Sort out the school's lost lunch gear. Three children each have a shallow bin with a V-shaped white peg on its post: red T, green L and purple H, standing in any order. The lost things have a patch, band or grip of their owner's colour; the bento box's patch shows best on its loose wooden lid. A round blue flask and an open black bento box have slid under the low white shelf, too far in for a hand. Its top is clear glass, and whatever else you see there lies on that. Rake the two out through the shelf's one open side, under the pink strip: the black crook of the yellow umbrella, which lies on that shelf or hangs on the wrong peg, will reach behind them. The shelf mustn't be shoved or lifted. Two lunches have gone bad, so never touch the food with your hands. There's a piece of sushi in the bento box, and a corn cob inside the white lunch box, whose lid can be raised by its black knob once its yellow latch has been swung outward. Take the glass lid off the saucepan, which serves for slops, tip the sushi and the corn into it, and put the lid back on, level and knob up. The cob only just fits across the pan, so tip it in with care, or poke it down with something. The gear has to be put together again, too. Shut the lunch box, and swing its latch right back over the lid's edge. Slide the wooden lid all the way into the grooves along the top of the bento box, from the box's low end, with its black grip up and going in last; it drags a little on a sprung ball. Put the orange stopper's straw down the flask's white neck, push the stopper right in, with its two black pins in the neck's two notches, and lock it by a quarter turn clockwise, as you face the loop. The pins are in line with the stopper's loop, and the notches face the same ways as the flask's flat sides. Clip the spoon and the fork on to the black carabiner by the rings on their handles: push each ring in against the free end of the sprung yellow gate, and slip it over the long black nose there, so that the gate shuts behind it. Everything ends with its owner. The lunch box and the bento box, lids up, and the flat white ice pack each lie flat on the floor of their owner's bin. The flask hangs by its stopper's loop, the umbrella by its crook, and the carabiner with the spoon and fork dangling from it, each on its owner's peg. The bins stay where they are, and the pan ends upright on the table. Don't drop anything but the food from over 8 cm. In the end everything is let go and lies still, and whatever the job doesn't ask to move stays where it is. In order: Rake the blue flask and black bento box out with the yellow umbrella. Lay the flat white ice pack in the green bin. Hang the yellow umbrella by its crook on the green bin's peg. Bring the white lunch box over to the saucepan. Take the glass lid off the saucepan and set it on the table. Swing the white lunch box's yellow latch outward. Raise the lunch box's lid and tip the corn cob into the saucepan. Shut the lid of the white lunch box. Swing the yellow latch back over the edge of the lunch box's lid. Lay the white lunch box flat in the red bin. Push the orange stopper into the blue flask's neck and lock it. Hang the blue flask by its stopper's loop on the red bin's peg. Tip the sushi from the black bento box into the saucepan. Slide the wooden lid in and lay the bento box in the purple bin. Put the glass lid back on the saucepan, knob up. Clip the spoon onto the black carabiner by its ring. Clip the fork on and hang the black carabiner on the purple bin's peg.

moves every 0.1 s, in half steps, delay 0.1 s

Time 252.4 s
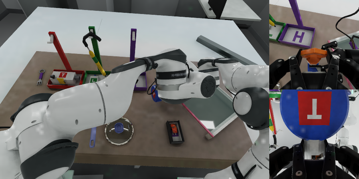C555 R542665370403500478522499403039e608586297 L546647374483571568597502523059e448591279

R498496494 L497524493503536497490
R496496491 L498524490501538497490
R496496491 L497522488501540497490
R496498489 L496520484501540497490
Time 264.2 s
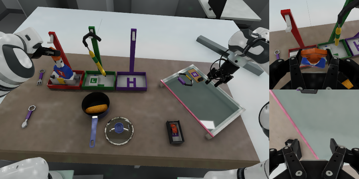C555 R624664375467593482594533500070e610573276 L404625393513569571598501481059e415573232

R539486491533480485500 L420508515497474497490
R546484490536478483500 L423510524497476497490
R553482487540476482500 L445514546497480497490e477482556
R552482486540476482500 L463520562496486495490e469478573
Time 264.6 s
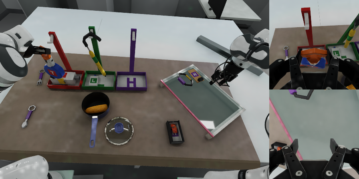C555 R631664376476597494596525515070e609571270 L391624393504569572600502493059e417573234

R536482483529482486500 L484522567495492493490
R532484483525484488500 L494526571497496493490
R527486487523486488500 L499526572497496493490
R527488493523486488500 L502524568498496494490
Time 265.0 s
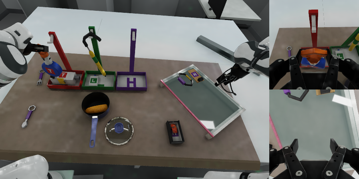C555 R638664376483598507595514527070e607568262 L388625398501569572600503496059e415571239

R524488490520490490500 L502522559496496495490
R520486490516492491500 L501520551496496495490
R518484491514492492500 L501518545496498495490
R518484491515492494500 L501516540498498494490
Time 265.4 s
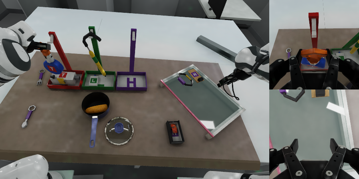C555 R642664376487598515594507534070e607568259 L388626403501570572600503497059e413570244

R517484493515494494500 L500518539498498494490
R516484491513496495500 L501518534498498494490
R512484491511496496500 L502518532498498494490
R505484491510498498500 L503518529498498494490
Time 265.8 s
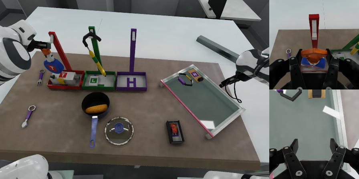C555 R645664376490597520592502538070e607567257 L388626404501569572600502497059e413570246

R501484493506498500500 L502516527498498494490
R498484494 L502516527496498495490
R496484495 L502516527496498495490
R496484495 L503516525496498495490
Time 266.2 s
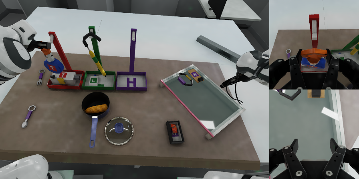C555 R646664375490597522592500540070e606567255 L388626405501570572600502497059e412570247

R496484495 L502514521
R496486495 L499508513
R496488495 L500502504
R497494497
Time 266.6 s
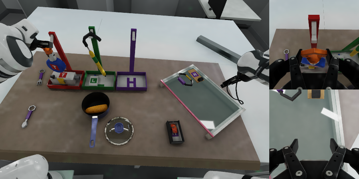C555 R646662375490597523592500540070e606567254 L388628408502571571600500497059e410569250

L501496493
L501498491
R497504503 L501498491
R498502505 L498498490
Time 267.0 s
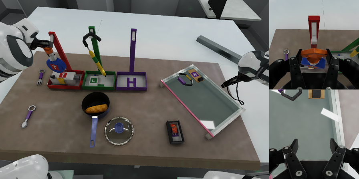C555 R646661374490597523592500540070e606567253 L388628409502571571600500497059e410569251

R498502505 L498498490
R498502505 L498498490
R500502504 L501498491
R500502504 L501500491
